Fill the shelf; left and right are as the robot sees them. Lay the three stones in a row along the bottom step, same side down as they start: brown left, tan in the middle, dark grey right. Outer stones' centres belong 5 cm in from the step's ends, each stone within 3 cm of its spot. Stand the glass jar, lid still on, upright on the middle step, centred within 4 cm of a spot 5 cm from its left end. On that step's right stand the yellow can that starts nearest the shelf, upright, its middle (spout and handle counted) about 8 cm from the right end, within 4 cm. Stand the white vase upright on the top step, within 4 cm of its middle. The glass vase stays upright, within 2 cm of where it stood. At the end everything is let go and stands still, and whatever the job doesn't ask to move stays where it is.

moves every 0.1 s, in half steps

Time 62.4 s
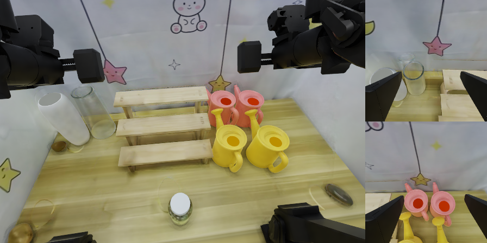C550 R553556350491562578599501511086 L435556337492561579599497512086

R511510489498512504500 L477516497497500501500
R521516481497524507500 L456530492494502500500
R541534465493544517500 L423556487489504500500
R557544452493558521500 L402566485488504502500
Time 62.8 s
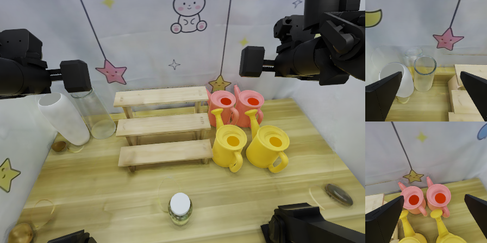C550 R558561345503564577599508490086 L424564335493565575599498512086

R564552445492566525500 L395572482487504501500
R566554441492570525500 L400568484487504501500
R566554441492570525495 L427550489488504502500
R567554439492572525495 L451534493493504501500
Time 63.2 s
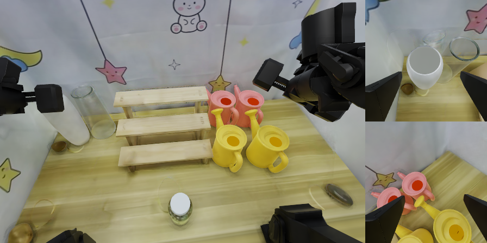C550 R571572334527571565580521444081 L406576332494572570600499510086

R567554439490570524500 L478514495
R565554438490570524500 L494504500
R564554440492570525500
R564554440493570523500
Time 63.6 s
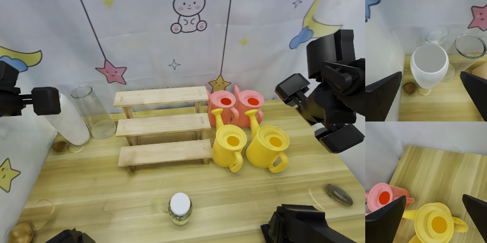C550 R584582322541580543541526413080 L405577332494572569600499509086

R564554440493572523500
R562556439490572524500
R562554439490570524495
R562554439490570524495
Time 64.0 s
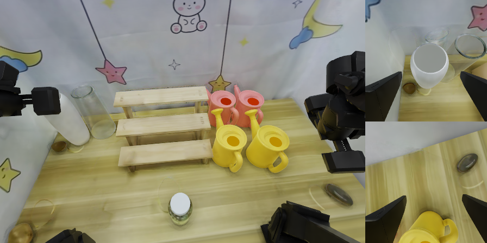C550 R597593310543589516490522403075 L405577332494572569600499509086

R562554439493570523495
R562552439493570523500
R559552442493570523500
R555550447493570523500
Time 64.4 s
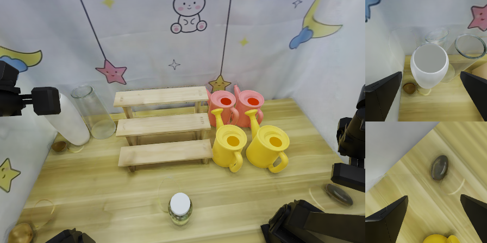C550 R609604298529595492442511419074 L405577332494572569600499509086

R548554453492558518500
R544558458494546515500
R531556472497522507500
R523552481500506500500
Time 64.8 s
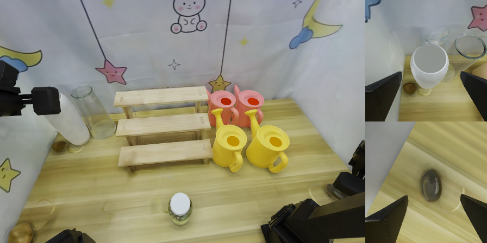C550 R616616290518597482422503437074 L405577332494572569600499509086

R511530494
R505510498
hold
hold
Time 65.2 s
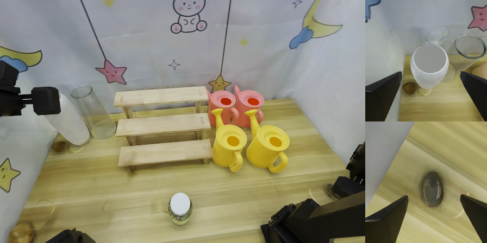C550 R617618290518597482423503436074 L405577332494572569600499509086

hold
hold
R503524499500496500500 L498516516503500499500
R506550500500492500500 L497528533506500500500
R506554496500494500500 L498538540506500500500
